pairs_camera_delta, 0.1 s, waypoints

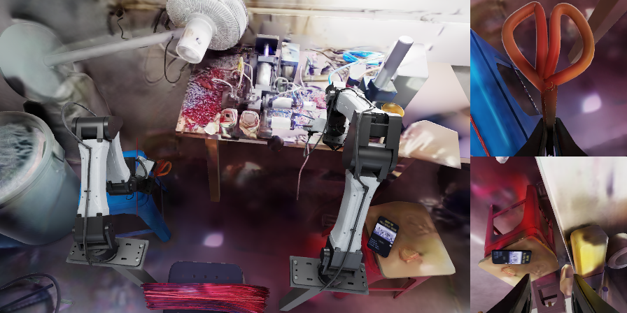R 354 -45 1001, 28 49 83, 39 -84 37, 35. L -345 105 1175, 21 2 98, 95 25 -21, 8. Camera 838, 3 -56 -83

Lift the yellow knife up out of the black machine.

R: position x=+11 y=-2 z=-13 rotation rx=-5.7 ry=+3.9 rz=-5.9 grip=-1 | L: position x=-79 y=-20 z=+29 rotation rx=+5.0 ry=-11.4 rz=-13.3 grip=-8
